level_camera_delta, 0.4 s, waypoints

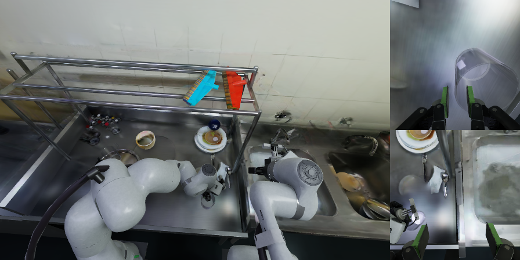R 327 698 369, 2 88 48, 100 0 -6, 87. L 75 1032 384, 0 100 4, 29 4 -96, 30. Camera 1096, 1 74 67, 100 -2 0

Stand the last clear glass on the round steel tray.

R500500500500500500501 L508512505500500499499
